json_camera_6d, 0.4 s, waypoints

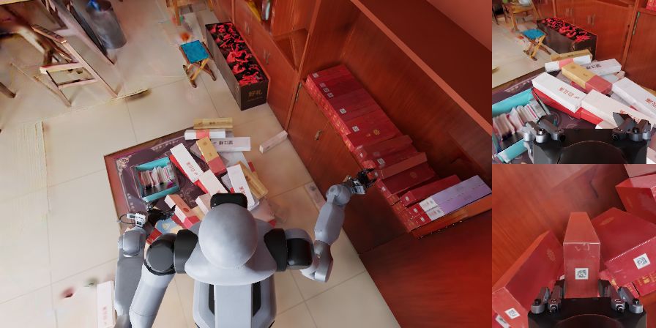R 684 50 1402, 83 -32 46, 33 94 7, 46. L -385 188 1290, 21 -40 89, 97 23 -12, 90. Camera 1360, 2 -48 -88
{"right": {"position": [0.684, 0.050, 1.402], "rotation": [0.458, -0.094, -0.884, 0.327, 0.942, 0.069], "gripper": 0.046}, "left": {"position": [-0.385, 0.188, 1.290], "rotation": [0.154, -0.887, -0.436, 0.966, 0.228, -0.122], "gripper": 0.090}}

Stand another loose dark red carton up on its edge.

{"right": {"position": [0.682, 0.045, 1.405], "rotation": [0.349, -0.374, -0.859, 0.392, 0.891, -0.229], "gripper": 0.032}, "left": {"position": [-0.385, 0.188, 1.290], "rotation": [0.154, -0.887, -0.436, 0.966, 0.228, -0.122], "gripper": 0.090}}
